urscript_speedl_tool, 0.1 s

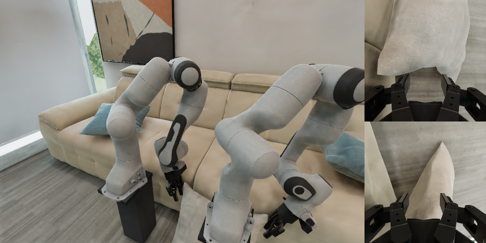R 381 782 492, -53 84 -5, -42 -31 -85, 50. L -20 786 685, 30 88 -35, -43 -20 -88, 50. Camera 659, 0 44 90, 100 0 0

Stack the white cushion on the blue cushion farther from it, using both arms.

speedl(in_tool([0.000, 0.000, 0.000, 0.00, 0.00, 0.00]), a=5) # right
rq_move(113) # right
speedl(in_tool([0.000, -0.003, -0.002, 0.00, 0.00, 0.00]), a=5) # left
rq_move(113) # left
